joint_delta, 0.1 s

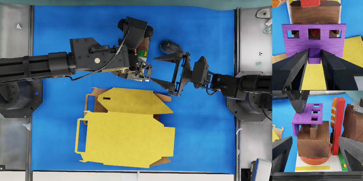R joints -13 10 63 0 -65 1, 90 -74 126, 21 97 -15, 98 -21 1, 64. L joints 9 18 -6 1 76 -65, 82 24 150, 2 -2 -100, -27 -96 1, 15. Camera 3 -3 722, 2 0 -100, 2 -100 0

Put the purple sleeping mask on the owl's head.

R500500500500500500501 L497503503501496504485
